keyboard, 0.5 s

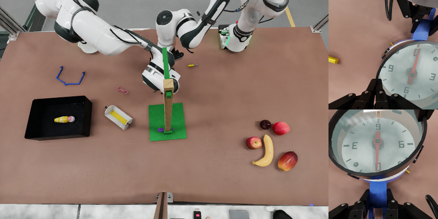R -18 909 490, -10 87 49, 98 0 21, 31. L 24 836 615, 9 99 10, -93 12 -36, 5. Camera 939, -1 94 33, 100 2 0

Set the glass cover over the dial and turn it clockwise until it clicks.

R> x31 L> f9 x5
